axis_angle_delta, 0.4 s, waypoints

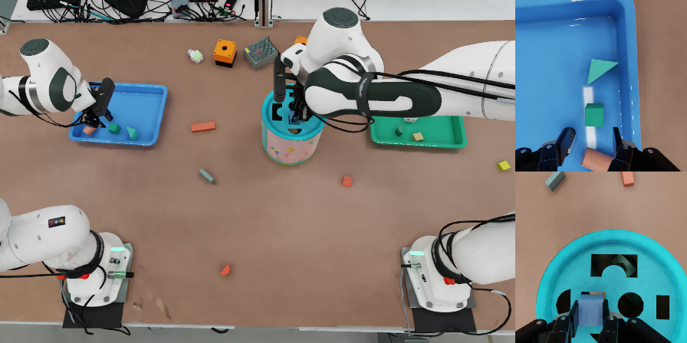R 393 -87 222, -1 17 -99, 100 1 -1, 29. L 459 570 87, 0 0 -100, -99 16 0, 52. Camera -98 3 1024, 36 2 -93, 1 -100 -2

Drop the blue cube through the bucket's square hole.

right position: 0.0 0.1 -0.9; rotation: 0.63 -0.70 0.34 0.2; gripper: 0.0
left position: 0.0 0.0 0.0; rotation: -0.69 -0.02 0.73 0.1; gripper: 5.2
